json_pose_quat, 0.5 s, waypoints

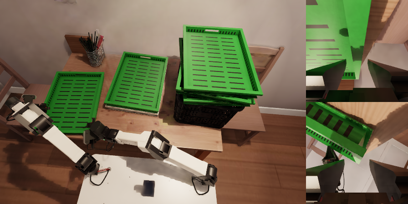R 193 399 53, 21 86 -46, -86 -6 -50, 43. L 338 712 47, 64 5 -77, -8 100 0, 43. Camera -177 -16 1004, 54 3 -84, 8 -100 2
{"right": {"position": [0.193, 0.399, 0.053], "rotation": [0.484, -0.703, 0.486, 0.186], "gripper": 0.043}, "left": {"position": [0.338, 0.712, 0.047], "rotation": [0.339, -0.035, 0.940, 0.014], "gripper": 0.043}}

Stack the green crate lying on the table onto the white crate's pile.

{"right": {"position": [0.200, 0.406, 0.039], "rotation": [0.479, -0.707, 0.486, 0.186], "gripper": 0.044}, "left": {"position": [0.343, 0.711, 0.031], "rotation": [0.337, -0.040, 0.941, 0.012], "gripper": 0.044}}
